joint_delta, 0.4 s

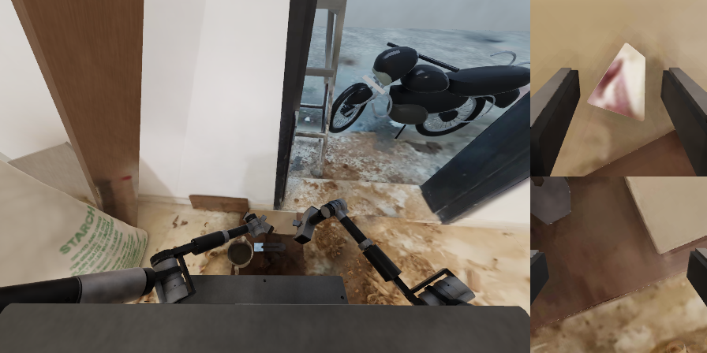R joints 119 -78 -125 -71 34 78 -39, 506 -162 140, 12 23 -97, 91 -42 1, 60. L joints -110 -110 145 -31 6 42 -31, 583 12 32, 29 -17 -94, -51 -86 0, 34. Torso joints 91. Base. Camera 145 1 1020, 63 0 -77, 0 -100 0

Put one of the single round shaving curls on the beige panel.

R500500500500500500500499 L518529502391494571511499 B500500500
